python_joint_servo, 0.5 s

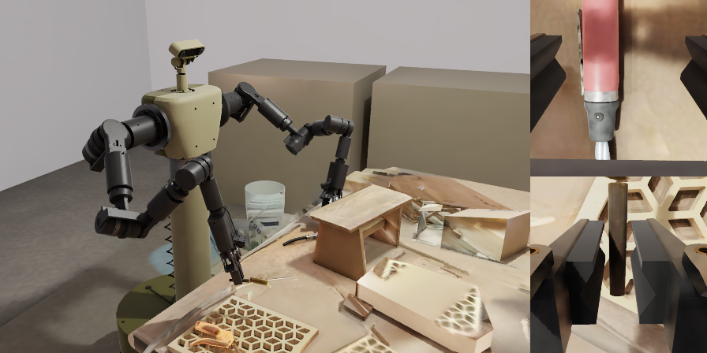R joints -48 58 89 -95 41 121 -16, 572 -424 122, 24 11 -97, 41 -91 0, 14. L joints -144 -85 134 -69 -57 95 88, 583 186 80, -5 -36 -93, -75 62 -21, 57. Torso joints 93. Base. Camera 1262 -1454 876, -47 81 -34, 86 50 0
right.servo_j([-0.831, 1.017, 1.551, -1.650, 0.715, 2.114, -0.274])
right.gripper.move(0.014)
left.servo_j([-2.511, -1.488, 2.346, -1.196, -0.990, 1.650, 1.531])
left.gripper.move(0.057)
torso.move(0.093)
base.move(0.000, 0.000, 0.000)

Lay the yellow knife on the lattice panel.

right.servo_j([-0.856, 0.998, 1.612, -1.527, 0.552, 2.004, -0.104])
right.gripper.move(0.000)
left.gripper.move(0.059)
